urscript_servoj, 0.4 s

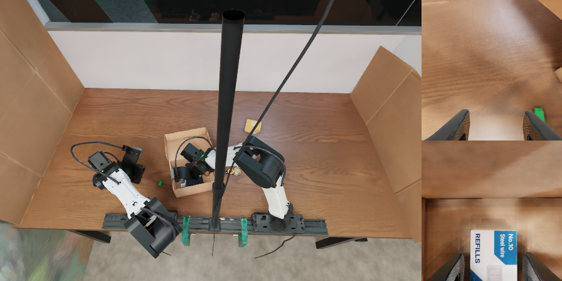R joints 59 115 63 -17 -22 -42, 168 130 17, -13 47 -87, 97 24 -1, 43. L joints 46 51 30 -50 35 57, 186 317 129, 62 -17 -77, -26 -96 1, 39. Camera -198 18 945, 54 1 -84, 2 -100 1
servoj([1.0309, 2.0138, 1.1078, -0.3044, -0.3763, -0.7387]) # right
rq_move(134) # right
servoj([0.7995, 0.8836, 0.5322, -0.8733, 0.6070, 0.9879]) # left
rq_move(145) # left

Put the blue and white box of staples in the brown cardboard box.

servoj([1.0295, 1.9732, 1.1949, -0.4110, -0.3736, -0.7389]) # right
rq_move(133) # right
rq_move(147) # left
